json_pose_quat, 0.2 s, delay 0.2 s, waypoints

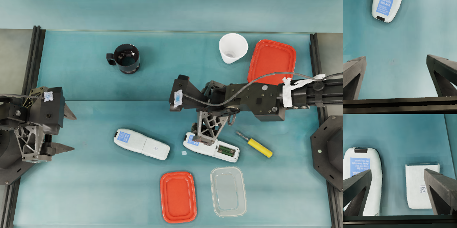R 76 -61 53, 5 26 -96, 97 -23 -1, 58. L 10 240 157, 2 -46 -89, -100 -4 0, 66. Camera -144 7 835, 29 1 -96, 2 -100 0
{"right": {"position": [0.076, -0.061, 0.053], "rotation": [0.088, -0.777, -0.614, -0.103], "gripper": 0.058}, "left": {"position": [0.010, 0.240, 0.157], "rotation": [0.167, 0.701, -0.672, 0.171], "gripper": 0.066}}

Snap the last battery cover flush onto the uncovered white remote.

{"right": {"position": [0.084, -0.077, 0.056], "rotation": [0.093, -0.777, -0.613, -0.106]}, "left": {"position": [0.009, 0.240, 0.157], "rotation": [0.168, 0.703, -0.670, 0.167], "gripper": 0.067}}
